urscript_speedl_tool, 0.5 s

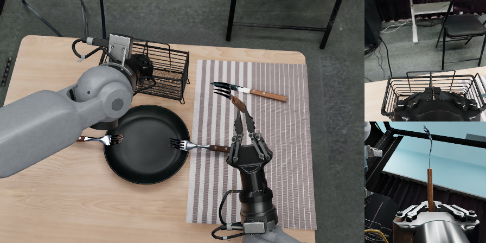R 119 783 399, -17 -51 84, 94 -33 -1, 10. L -91 865 576, 15 68 72, 98 1 -22, 3. Camera 1030, 0 90 43, 100 0 0

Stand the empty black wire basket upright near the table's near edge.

speedl(in_tool([0.000, 0.000, 0.000, 0.00, 0.00, 0.00]), a=5) # right
rq_move(255) # right
speedl(in_tool([-0.001, 0.001, 0.001, 0.00, 0.00, 0.00]), a=5) # left
rq_move(255) # left
